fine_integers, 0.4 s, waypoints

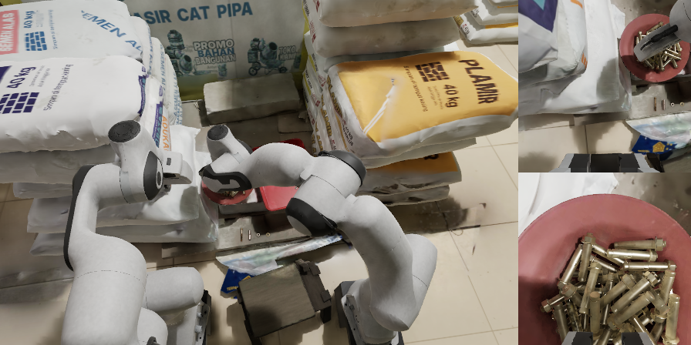R 475 153 207, 1 -2 -100, 44 -90 2, 17. L 301 322 473, 6 0 -100, -3 -100 0, 17. Camera -152 43 1302, 50 -1 -87, -5 -100 -2
47475,15326,20730,30438,7052,104,1703,30123,32151,47318,31396,-550,888,1728

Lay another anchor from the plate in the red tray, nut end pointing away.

47292,16221,20575,30825,6872,-380,1883,30123,32150,47318,31396,-550,888,1803
